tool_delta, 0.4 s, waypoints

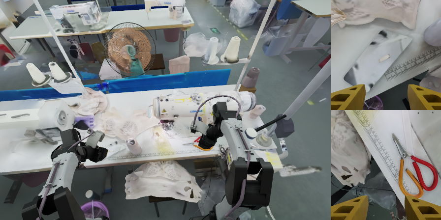R 168 718 399, -31 94 15, 43 0 90, 37. L -334 746 369, 21 82 53, 94 -2 -34, 42. Camera 871, -1 77 64, 100 2 0

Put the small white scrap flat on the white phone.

R500500500500500500499 L503499497502500501501
